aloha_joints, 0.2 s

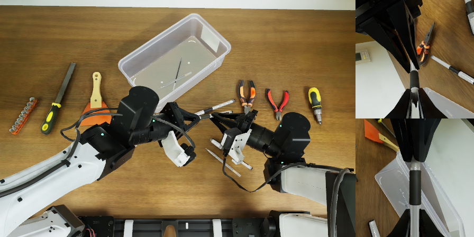R joints -1 85 10 58 -59 -67, 274 -106 141, 50 85 -15, 59 -21 78, 10. L joints -40 80 37 10 24 103, 256 -48 168, 34 -81 -48, -21 43 -88, 7. Camera 39 -1 747, 36 -1 -93, 1 -100 1
[-0.699, 1.390, 0.647, 0.182, 0.413, 1.793, 0.08, -0.015, 1.477, 0.170, 1.012, -1.023, -1.175, 0.11]

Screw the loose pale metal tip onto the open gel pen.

[-0.698, 1.391, 0.648, 0.181, 0.415, 1.765, 0.00, -0.015, 1.477, 0.170, 1.009, -1.024, -1.169, 0.00]
